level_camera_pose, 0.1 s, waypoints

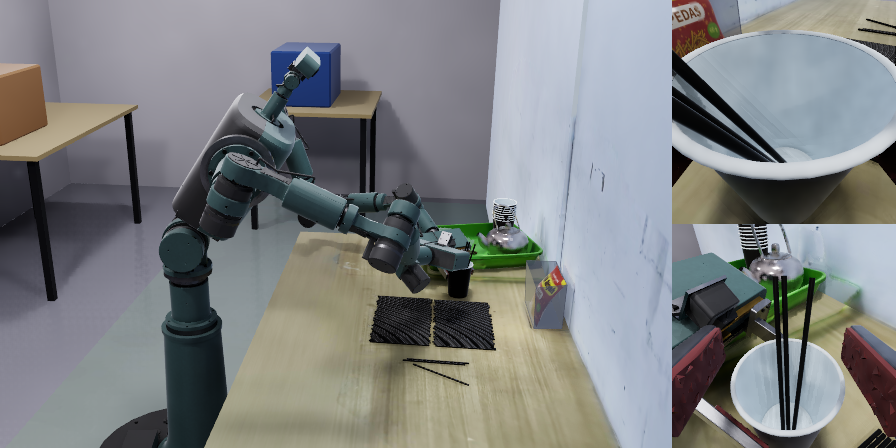R 314 753 1846, 60 26 75, 78 1 -63, 55. L 326 815 1866, 34 34 -87, -93 1 -36, 67. Base. Camera 881, 0 34 94, 100 0 0
R579688712560526575578501437055 L581704716534534413407501464067 B500500500

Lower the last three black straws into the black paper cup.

R576684709561526575577500437086 L581704716534534412407500464066
